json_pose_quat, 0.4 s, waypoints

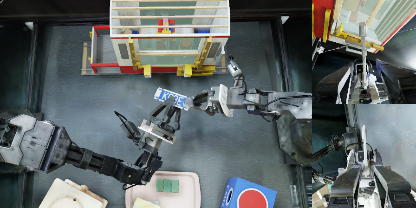R 66 -73 189, 17 89 -42, -9 -41 -91, 10. L 74 -39 175, 90 -42 13, 7 43 90, 38. Camera -147 20 976, 26 -1 -96, -2 -100 0
{"right": {"position": [0.066, -0.073, 0.189], "rotation": [0.537, -0.838, 0.082, -0.047], "gripper": 0.010}, "left": {"position": [0.074, -0.039, 0.175], "rotation": [0.708, 0.466, 0.465, 0.258], "gripper": 0.038}}

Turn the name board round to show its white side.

{"right": {"rotation": [0.537, -0.838, 0.081, -0.047], "gripper": 0.000}, "left": {"position": [0.074, -0.039, 0.173], "rotation": [0.708, 0.466, 0.464, 0.257], "gripper": 0.000}}
